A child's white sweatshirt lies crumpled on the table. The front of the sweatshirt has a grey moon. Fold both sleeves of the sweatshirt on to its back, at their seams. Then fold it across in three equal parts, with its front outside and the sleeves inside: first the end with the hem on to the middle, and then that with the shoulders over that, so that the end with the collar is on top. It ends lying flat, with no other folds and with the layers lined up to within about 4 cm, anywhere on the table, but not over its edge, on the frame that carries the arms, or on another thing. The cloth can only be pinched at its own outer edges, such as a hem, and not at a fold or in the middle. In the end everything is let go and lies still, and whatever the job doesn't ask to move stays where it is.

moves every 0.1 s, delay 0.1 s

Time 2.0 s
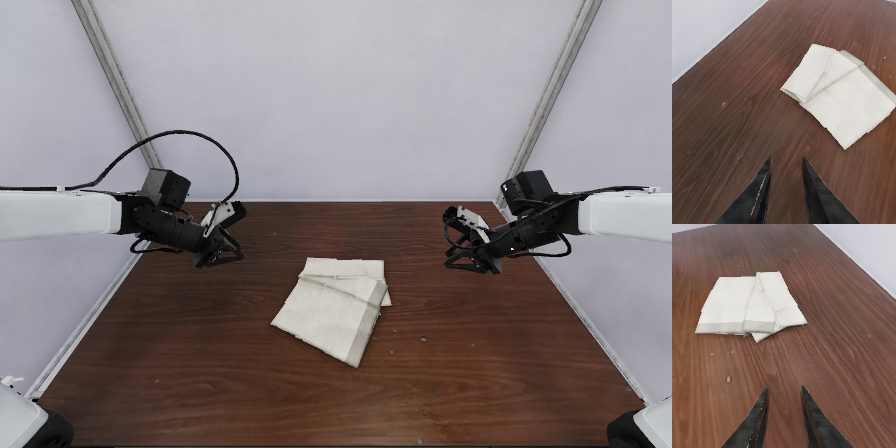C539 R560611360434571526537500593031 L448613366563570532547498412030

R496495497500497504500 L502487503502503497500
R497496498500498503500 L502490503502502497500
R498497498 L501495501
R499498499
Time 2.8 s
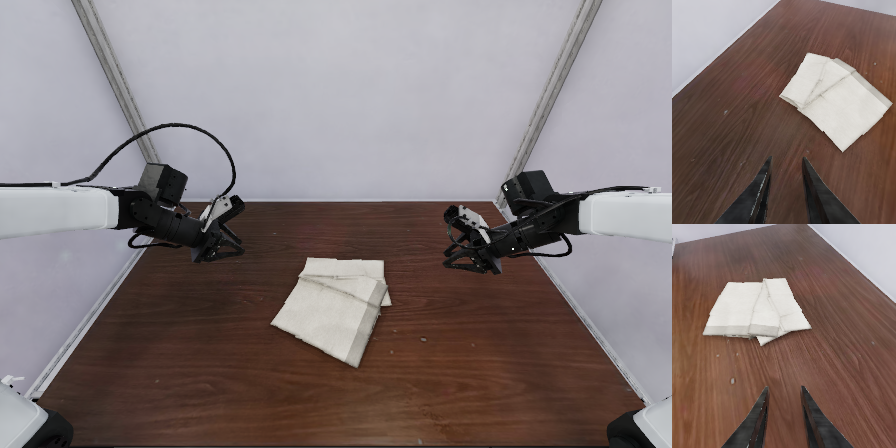C539 R559610359431568524534501594031 L448610367567568531544498410030

hold
R483502501498501498500
R464504502497501496500
R444506503496502494500
R432505508497504493500
R431503515499509493500
R432503520500512493500
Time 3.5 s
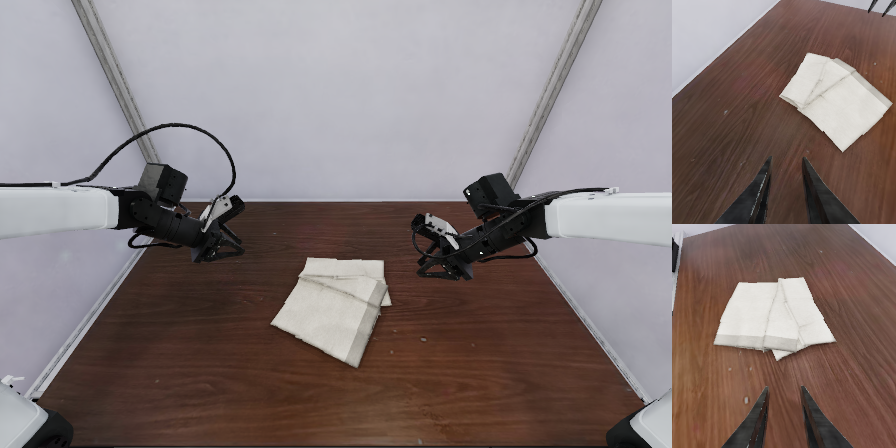C539 R542613355433573515529506596031 L448610367567568531544498410030

R432506521501514494500
R432509521502514495500
R437514520503514497495
R442516520504514498495
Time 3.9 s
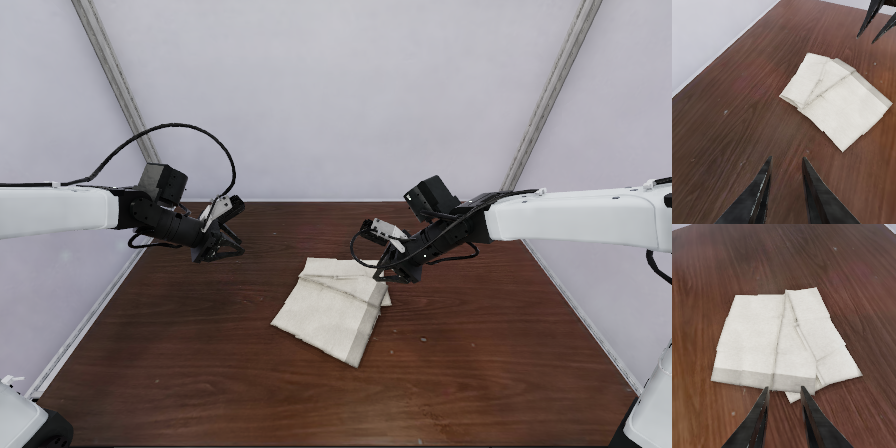C539 R520618355439578515533507594031 L448610367567568531544498410030

R454517520505514500500
R462516520506513501500
R476506518506511502500
R484496518507508503500
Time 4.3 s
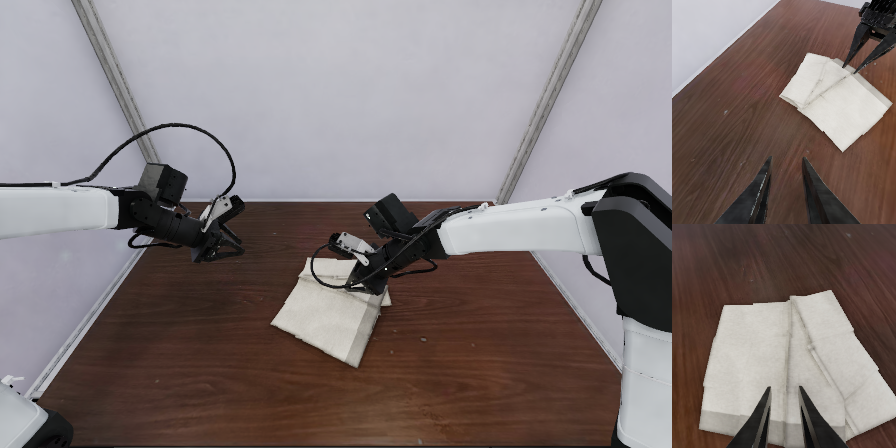C539 R507627355444581518539507592027 L448610367567568531544498410030

R489488517507506503500
R490485517507505503500
R491487515507504503500
R492489513506504503500
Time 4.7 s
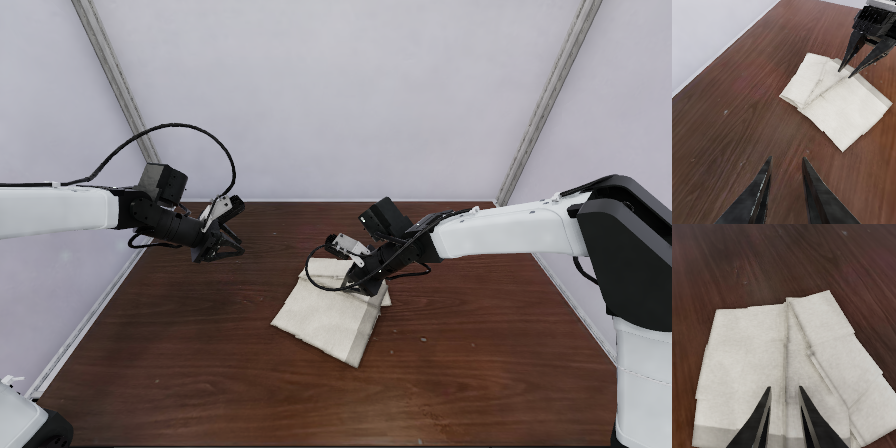C539 R506628357444580521542506590027 L448610367567568531544498410030

R494492510505503502500
R495495506503502501500
R496496503
R498499501
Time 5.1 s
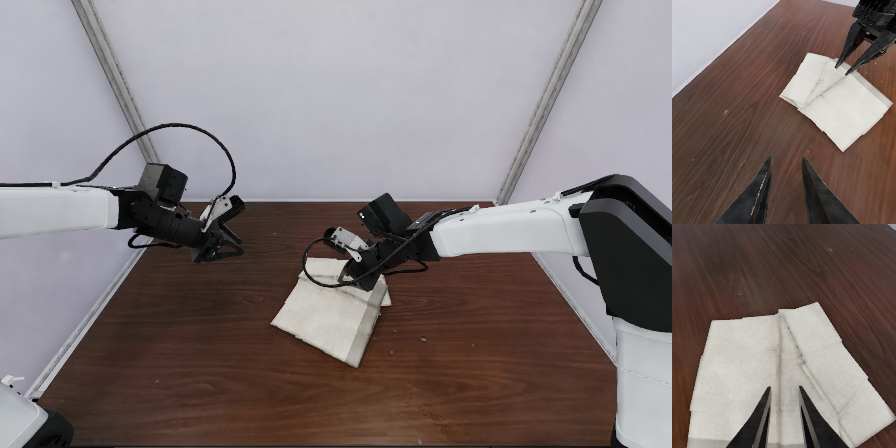C539 R504626360443578526545503589027 L448610367567568531544498410030

R500502499
R502503499
R502503498
R501502498
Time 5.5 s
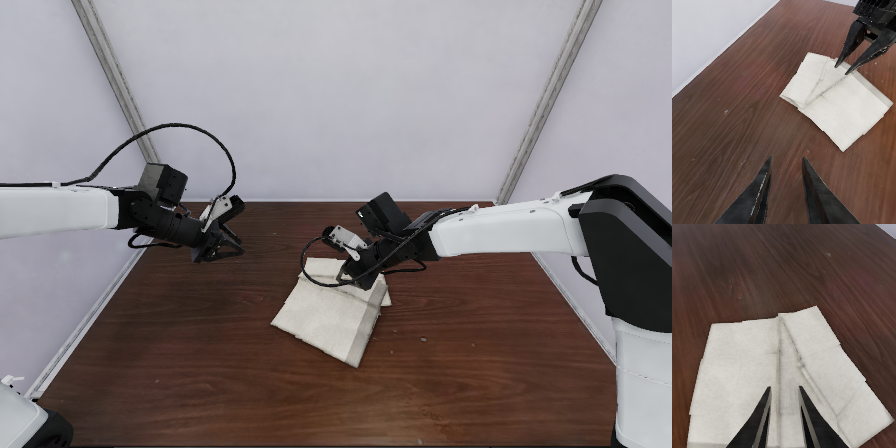C539 R504625360443578527545503589027 L448610367566568531544499410030

R501502498
R501501499
R501502499
R501502499
R501502499
R495515501
R488528503
R488533504
R489528503
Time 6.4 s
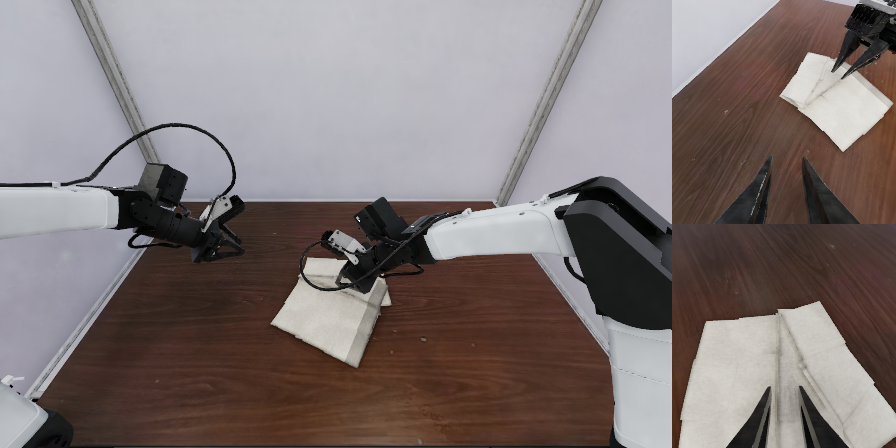C539 R503631360444579525545503589027 L448610367566568531544499410030

R491509504503500502500
R495500504503501502500
R497501502501501501495
R498502500501501501495
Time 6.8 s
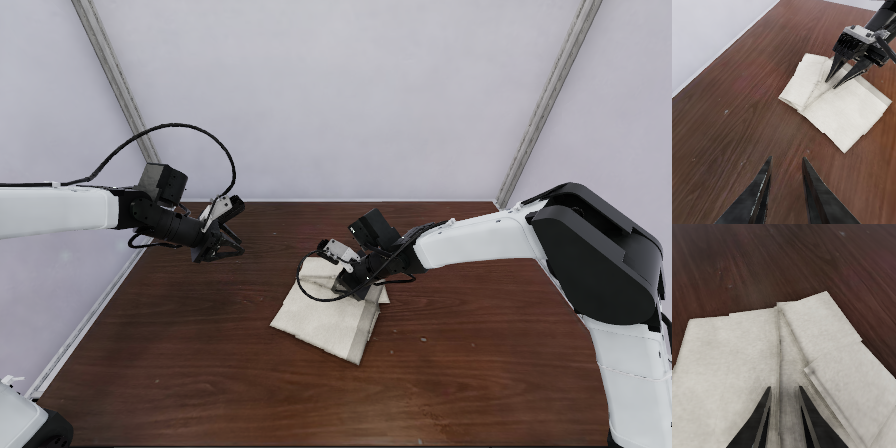C539 R501635361443578526545503589026 L448610367566568531544499410030

R499502500500501500493
R499502500
R500503499500500500493
R500503499500500500495
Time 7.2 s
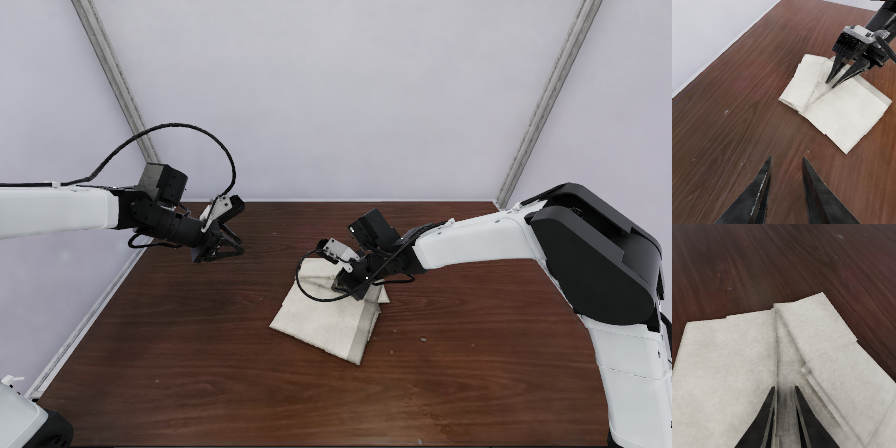C539 R500635361443578526545503589019 L448610367566568531544499410030

R501503499500500500493
R502503498500500499495
R502504498499500499486
R502504498499500499488
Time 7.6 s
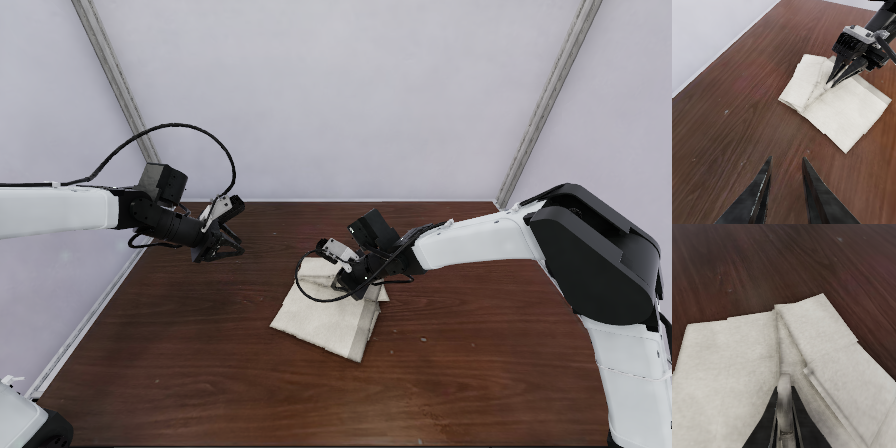C539 R500635361442577527545502589012 L448610367566568531544499410030

R502504498499500499490
R502503498499500499490
R502503498499500499490
R502503498
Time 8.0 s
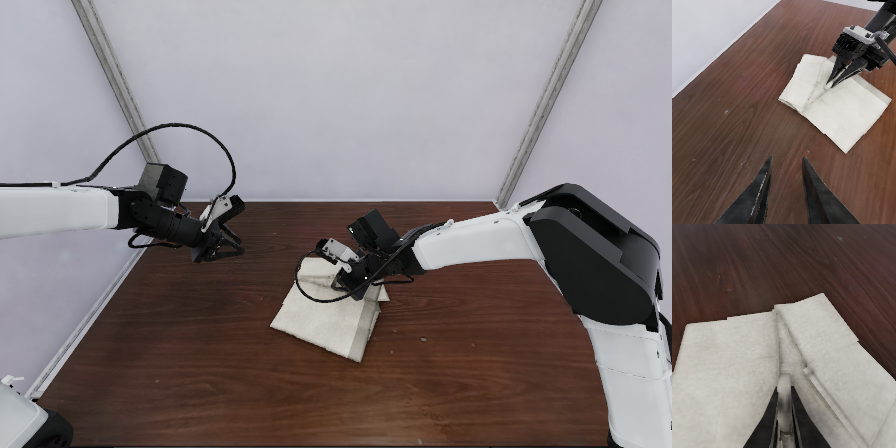C539 R500635361443577527545502589011 L448610367566568531544499410030

R502503498
R502503498
R502502499
R502502499
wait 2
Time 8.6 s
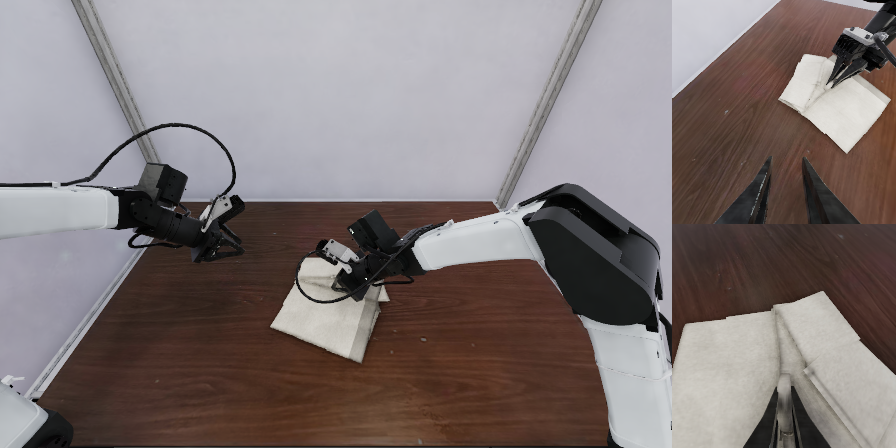C539 R500636361443578527545503589012 L448610367566568531544499410030

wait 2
R503489504494500503490
R505477507488500506490
R507467512482500509490
R509458519479500512490
R508456525478500515490
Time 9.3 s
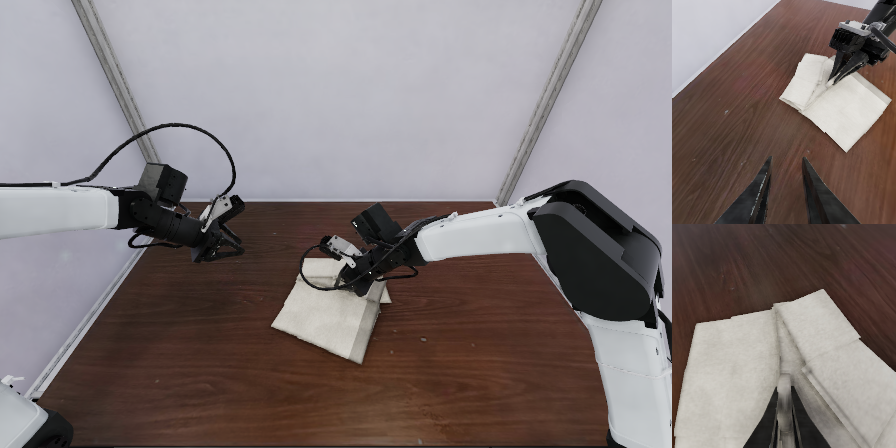C539 R502633362441579518545513588012 L448610367566568531544499410030

R508459524476499517490
R509467522474498517490
R510473522472497518490
R511479522473497518490
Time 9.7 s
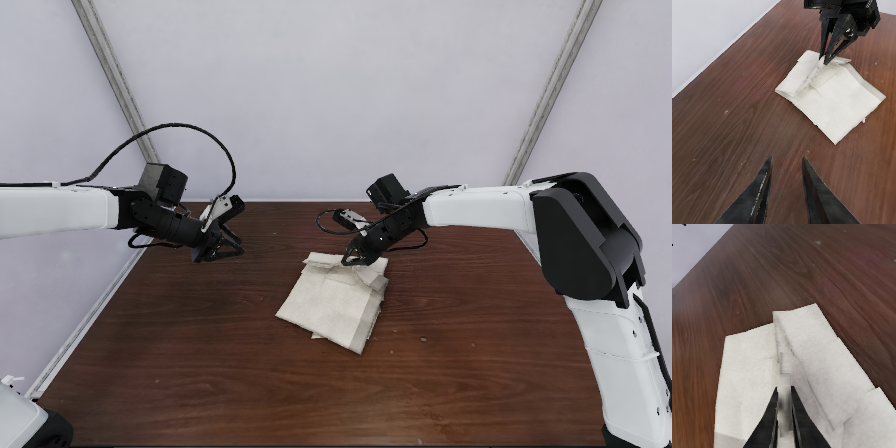C539 R506626373433574504545537581012 L448610367566568531544499410030

R511482522473497519490
R511488518475498518490
R510490517477498518490
R509494513480500518490
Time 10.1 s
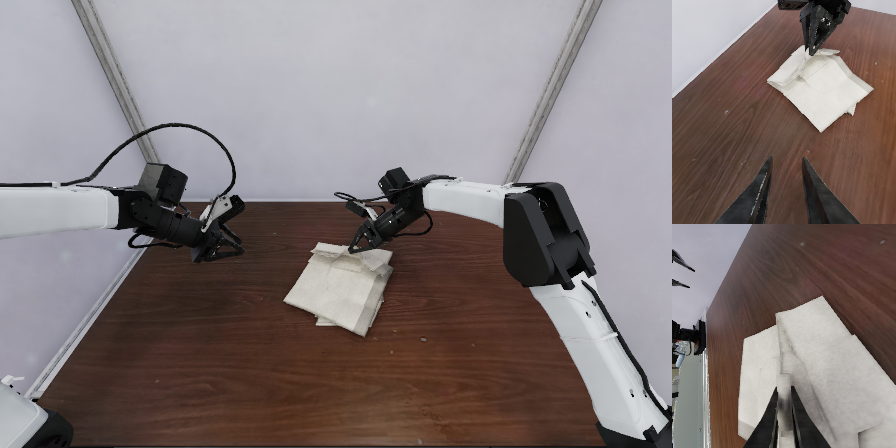C539 R510627383424564488541561568012 L448610367566568532544499410030

R508494512484501518490
R505489506489501514490
R500481505495500511490
R496474505500499509490
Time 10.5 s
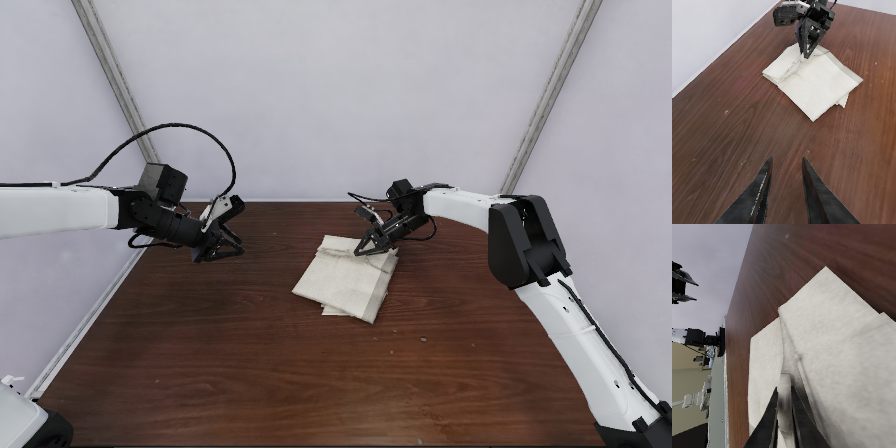C539 R514633385419554480537575554012 L448610367566568532544499410030

R495474504502499508490
R496476504502499507490
R496478503502499507490
R497479504502499506490
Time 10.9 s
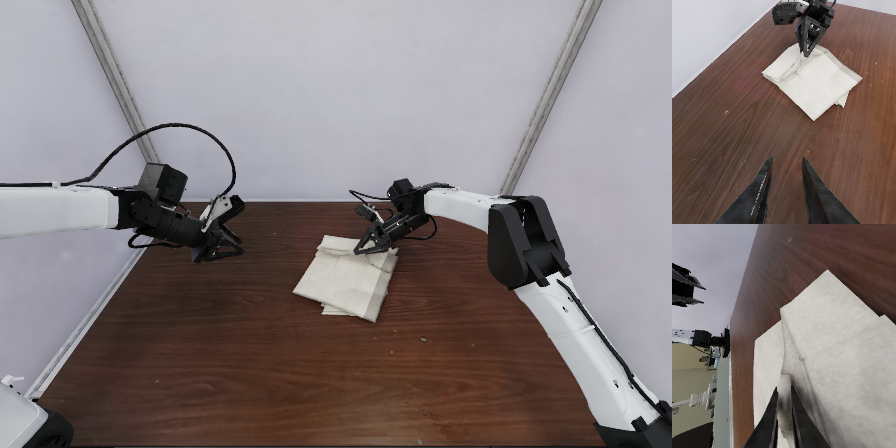C539 R513631385417552479535577553012 L448610367566568532544499410030

R498482504502499505490
R499487504502499503490
R501494501
R502501499
